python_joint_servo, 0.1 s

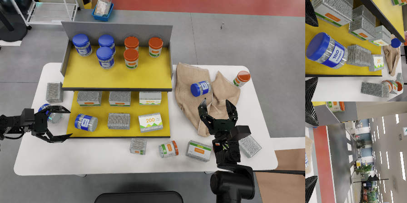R joints 18 -2 -13 -120 -16 8 9, 503 -311 210, 100 0 0, 0 -99 -15, 95. L joints -47 69 -80 -72 44 -30 -49, 429 288 74, 24 -80 -55, -97 -20 -12, 95. Camera 149 -2 866, 44 -6 -89, -2 -100 6
right.servo_j([0.312, -0.041, -0.225, -2.092, -0.280, 0.140, 0.159])
right.gripper.move(0.095)
left.servo_j([-0.816, 1.210, -1.402, -1.249, 0.771, -0.529, -0.855])
left.gripper.move(0.095)

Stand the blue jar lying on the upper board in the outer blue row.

left.servo_j([-0.906, 1.102, -1.387, -1.087, 0.711, -0.547, -1.054])
